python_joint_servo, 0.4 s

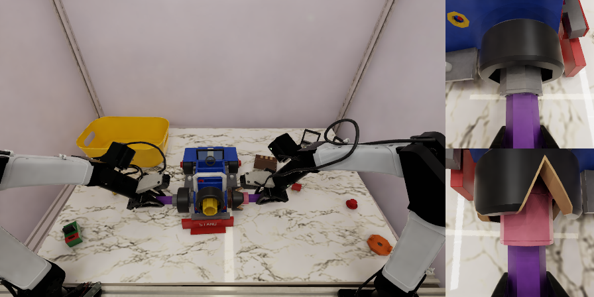R joints 35 102 65 -32 -24 -55, 282 -123 60, 5 53 -85, 100 5 9, 29. L joints -21 89 44 -19 38 62, 269 193 61, 12 -69 -71, -99 -3 -13, 29. Camera -161 -1 647, 76 0 -65, 0 -100 1
right.servo_j([0.613, 1.775, 1.136, -0.554, -0.425, -0.956])
right.gripper.move(0.029)
left.servo_j([-0.366, 1.557, 0.775, -0.335, 0.670, 1.082])
left.gripper.move(0.029)

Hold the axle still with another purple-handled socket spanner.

right.servo_j([0.708, 1.614, 0.880, -0.205, -0.199, -0.962])
right.gripper.move(0.000)
left.servo_j([-0.317, 1.737, 0.990, -0.654, 0.802, 1.085])
left.gripper.move(0.000)
